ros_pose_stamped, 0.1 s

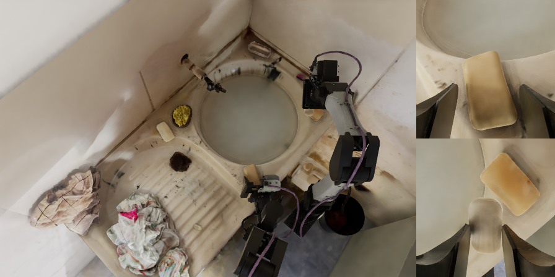R 239 -498 108, 29 -35 -89, -76 -66 1, 33. L 213 -169 34, 73 -65 -21, -68 -72 -15, 66. Camera 122 173 1214, 25 -27 -93, -73 -68 0
right_pose: {position: {x: 0.2391, y: -0.4983, z: 0.1083}, orientation: {x: 0.885, y: -0.403, z: 0.209, w: 0.100}}
right_gripper: {position: 0.0329}
left_pose: {position: {x: 0.2129, y: -0.1689, z: 0.0344}, orientation: {x: 0.703, y: -0.331, z: 0.605, w: 0.175}}
left_gripper: {position: 0.0660}

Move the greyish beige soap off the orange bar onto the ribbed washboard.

right_pose: {position: {x: 0.2388, y: -0.4139, z: 0.1052}, orientation: {x: 0.892, y: -0.405, z: 0.183, w: 0.087}}
right_gripper: {position: 0.0224}
left_pose: {position: {x: 0.2125, y: -0.1552, z: 0.0380}, orientation: {x: 0.712, y: -0.339, z: 0.596, w: 0.152}}
left_gripper: {position: 0.0659}
